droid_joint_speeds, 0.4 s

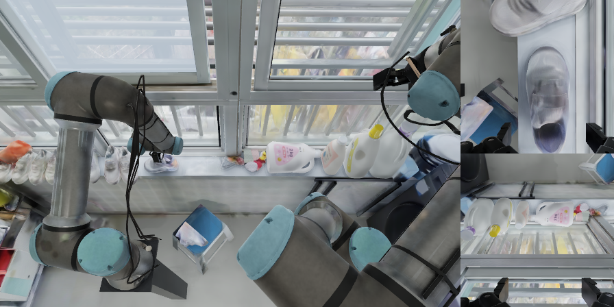R joints 44 -127 109 -95 -70 -41, 375 -414 1416, 49 -2 -87, 1 100 -2, 87. L joints 80 -35 108 -163 -90 80, 575 381 754, 0 0 -100, 100 -1 0, 87. Camera -154 15 1919, 53 1 -85, 0 -100 0

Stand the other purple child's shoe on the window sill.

[0.00, 0.00, 0.00, 0.00, 0.00, 0.00, 0.00, -0.13, 0.04, 0.16, -0.21, 0.00, 0.00, 0.00]
